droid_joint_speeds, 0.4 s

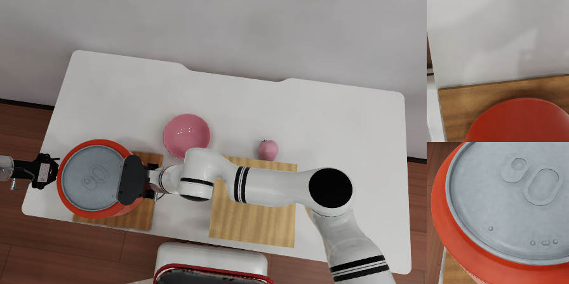R joints 95 111 30 66 -99 43 -3, 269 212 44, 7 49 -87, 100 2 9, 0. L joints -7 -65 -95 -57 86 -91 -60, 262 436 53, 15 -42 -90, 99 0 16, 0. Camera 167 13 829, 28 3 -96, 12 -99 0

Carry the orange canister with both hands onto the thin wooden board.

[-0.02, 0.00, -0.01, 0.01, -0.01, -0.01, 0.00, 1.00, 0.02, -0.02, 0.00, -0.01, 0.01, 0.02, 0.03, 1.00]
